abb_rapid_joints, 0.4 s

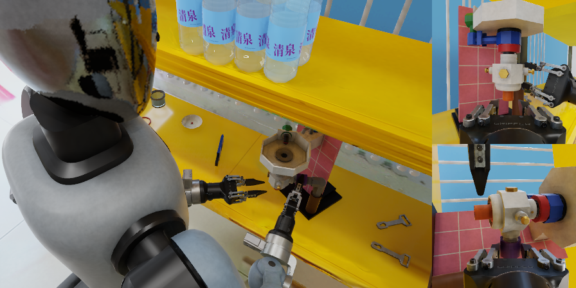R joints -50 58 -27 87 -52 -17 44, 506 -22 151, 85 45 26, -20 -17 96, 34. L joints 79 -65 -7 -99 -13 -22 6, 427 51 103, 84 -54 2, -54 -84 -1, 33. Camera -61 -361 924, 42 56 -71, 80 -60 0
T_ROB_R: MoveAbsJ [-49.6,57.9,-27.2,86.7,-52.3,-16.8,43.7], vmax, fine, tool0;
T_ROB_R: g_MoveTo 34.3;
T_ROB_L: MoveAbsJ [79.0,-64.9,-7.3,-99.3,-13.3,-22.2,5.5], vmax, fine, tool0;
T_ROB_L: g_MoveTo 33.2;

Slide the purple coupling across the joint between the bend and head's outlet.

T_ROB_R: MoveAbsJ [-50.0,58.1,-27.7,87.3,-52.7,-17.4,43.4], vmax, fine, tool0;
T_ROB_R: g_MoveTo 23.4;
T_ROB_L: g_MoveTo 33.7;
